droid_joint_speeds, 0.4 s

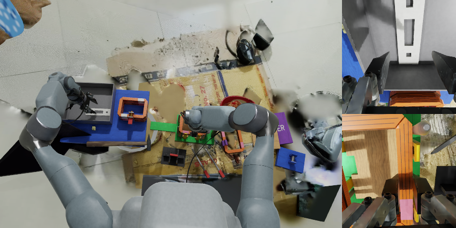R joints 21 83 -116 71 -107 30 17, 452 -87 110, 1 0 -100, -100 4 -1, 16. L joints -22 -48 114 -41 128 21 -55, 532 436 207, 0 -28 -96, 100 2 -1, 53. Camera 71 31 1518, 33 1 -95, 6 -100 1

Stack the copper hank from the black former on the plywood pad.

[-0.31, 0.03, 0.10, -0.33, -0.20, -0.02, 0.06, 1.00, 0.00, 0.00, 0.00, 0.00, 0.00, 0.00, 0.00, 0.47]
